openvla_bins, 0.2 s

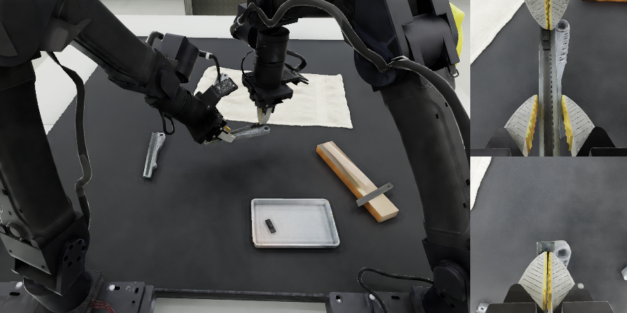R 61 -83 700, -5 74 68, 45 62 -64, 0. L -17 -50 681, 60 34 72, 42 63 -65, 22. Camera 509, 0 -73 -69

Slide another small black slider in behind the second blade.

121 131 125 126 127 128 0 127 128 128 128 128 128 0
